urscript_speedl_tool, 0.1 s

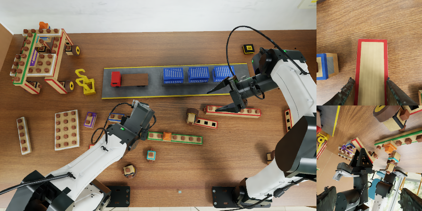R 187 605 250, -77 63 -10, 44 40 -81, 65. L -99 732 205, -5 88 46, 96 18 -23, 31. Camera 785, -1 93 36, 100 1 0

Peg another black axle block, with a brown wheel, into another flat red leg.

speedl(in_tool([0.000, 0.000, 0.000, 0.00, 0.00, 0.00]), a=5) # right
rq_move(79) # right
speedl(in_tool([-0.027, 0.009, 0.034, 0.00, 0.00, 0.00]), a=5) # left
rq_move(255) # left
